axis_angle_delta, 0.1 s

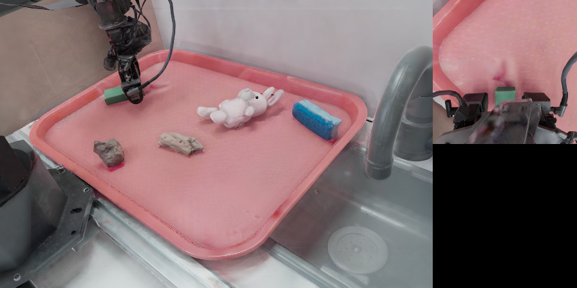R 256 136 27, 1 0 -100, -57 -82 0, 45. Camera -14 -363 310, 50 61 -62, 67 -72 -16

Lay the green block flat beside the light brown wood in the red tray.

position: 0.0 0.0 -0.5; rotation: 0.07 -0.01 -1.00 0.2; gripper: 4.1
